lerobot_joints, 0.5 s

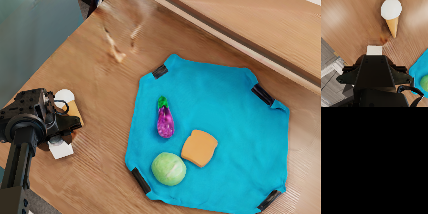R joints 49 -4 38 0 55 -10, 155 180 60, -2 -1 -100, 85 -53 -1, 30. Camera 85 -104 754, 31 24 -92, 61 -79 0
{"j1.pos": 48.7, "j2.pos": -4.0, "j3.pos": 38.4, "j4.pos": 0.1, "j5.pos": 55.3, "j6.pos": -9.6, "grip.pos": 53}

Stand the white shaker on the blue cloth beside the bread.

{"j1.pos": 48.1, "j2.pos": -8.2, "j3.pos": 36.9, "j4.pos": 0.1, "j5.pos": 58.9, "j6.pos": -10.3, "grip.pos": 30}
